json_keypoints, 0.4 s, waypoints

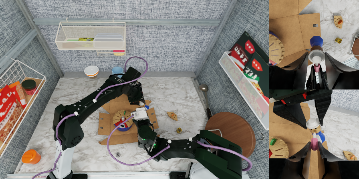R 303 -80 174, 100 1 0, 1 -96 26, 13. L 362 -71 186, 35 -46 -82, 0 -87 49, 33. Camera -76 -17 806, 65 -2 -76, -2 -100 1
{"right": {"points": [182.8, -80.2, 174.4, 302.7, -63.8, 170.1, 302.8, -95.3, 178.8]}, "left": {"points": [319.7, -15.6, 283.9, 361.7, -93.8, 198.9, 361.5, -47.9, 173.0]}}

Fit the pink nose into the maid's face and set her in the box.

{"right": {"points": [187.5, -79.7, 175.3, 307.4, -68.8, 173.3, 307.5, -88.1, 178.5]}, "left": {"points": [319.8, -15.5, 283.8, 361.6, -79.6, 190.9, 361.6, -62.2, 181.0]}}
